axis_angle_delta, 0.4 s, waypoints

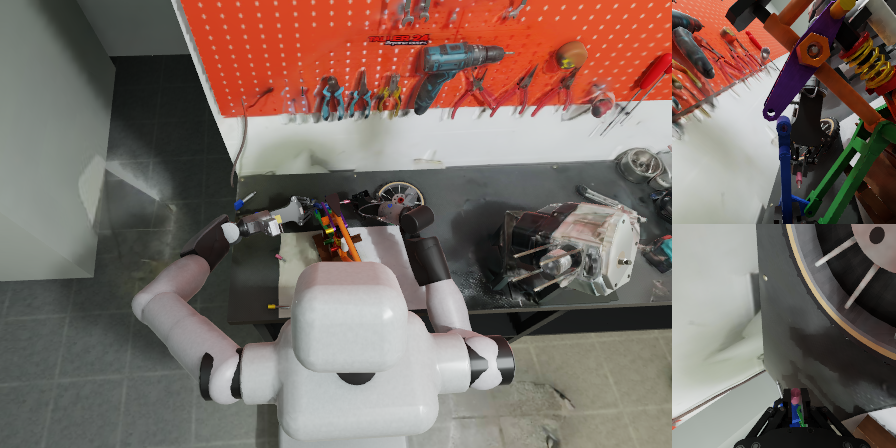R 542 -44 62, 56 64 -52, -63 -7 -77, 9. L 517 68 95, 35 -94 -6, -74 -23 -64, 10. Camera -117 42 1152, 47 -3 -88, -5 -100 1

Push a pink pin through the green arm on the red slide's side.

right position: -0.4 1.4 -0.4; rotation: -0.32 -0.57 0.76 4.7; gripper: 0.0
left position: 0.0 0.0 0.0; rotation: 0.61 -0.23 -0.76 0.1; gripper: 0.0
